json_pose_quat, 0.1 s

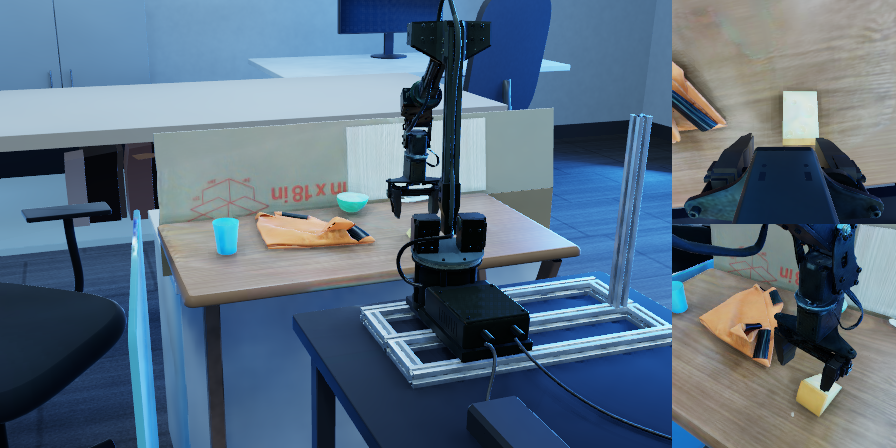R 263 -64 58, 1 1 -100, -13 -99 -1, 56. Camera -905 444 458, 90 -29 -32, -30 -95 0
{"arm": {"position": [0.263, -0.064, 0.058], "rotation": [0.007, -0.998, 0.067, -0.003], "gripper": 0.056}}

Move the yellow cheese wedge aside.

{"arm": {"position": [0.264, -0.072, 0.059], "rotation": [0.006, -0.997, 0.071, -0.003]}}
